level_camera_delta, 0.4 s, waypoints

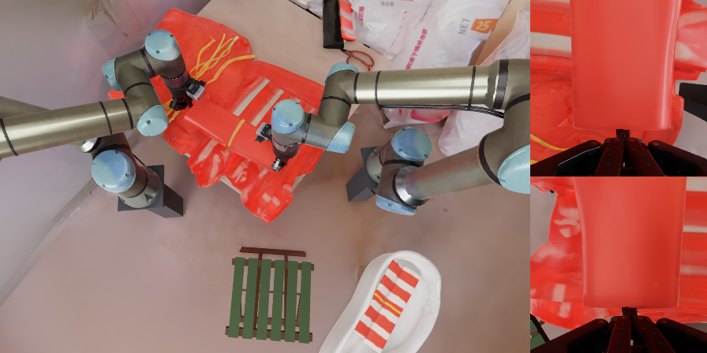R 55 953 329, 2 100 -1, 52 0 85, 1. L -265 951 532, -1 100 1, -53 0 -85, 0. Camera 1514, -1 96 28, 100 1 0

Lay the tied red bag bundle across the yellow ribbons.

R437500591501503502501 L448502595499503499500
